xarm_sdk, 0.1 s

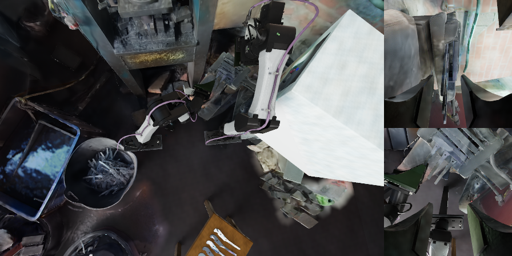R 273 -267 751, 44 2 -90, 1 -100 -2, 49. L 289 -179 540, 90 -43 -3, 2 -3 100, 38. Camera -82 0 1335, 16 -6 -98, -9 -100 5
right.set_servo_cartesian([273.3, -267.4, 750.6, -178.9, -26.0, 0.0])
right.set_gripper_position(483)
left.set_servo_cartesian([288.6, -179.0, 540.0, 91.8, -1.0, 64.4])
left.set_gripper_position(370)

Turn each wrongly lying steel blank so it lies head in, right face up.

right.set_servo_cartesian([273.3, -267.2, 750.5, -178.8, -26.1, -0.1])
right.set_gripper_position(485)
left.set_servo_cartesian([270.5, -143.3, 541.8, 94.4, -2.9, 64.4])
left.set_gripper_position(438)
